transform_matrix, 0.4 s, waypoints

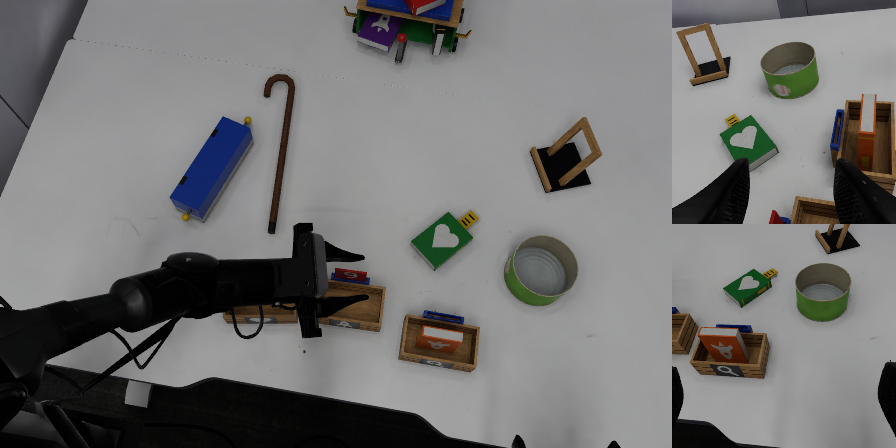R 101 -280 240, 84 17 -51, 14 -99 -9, 99. L 274 -17 173, 34 -82 -45, -94 -27 -21, 45. Camera 30 -37 944, 38 7 -92, 19 -98 0
right matrix: 0.515 0.145 0.845 0.101 -0.002 -0.985 0.170 -0.280 0.857 -0.090 -0.508 0.240; gripper: 0.099
left matrix: -0.053 -0.938 0.342 0.274 -0.499 -0.271 -0.823 -0.017 0.865 -0.215 -0.454 0.173; gripper: 0.045

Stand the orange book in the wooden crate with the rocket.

left matrix: 0.011 -1.000 0.010 0.239 -0.482 -0.014 -0.876 -0.081 0.876 0.005 -0.482 0.088; gripper: 0.038
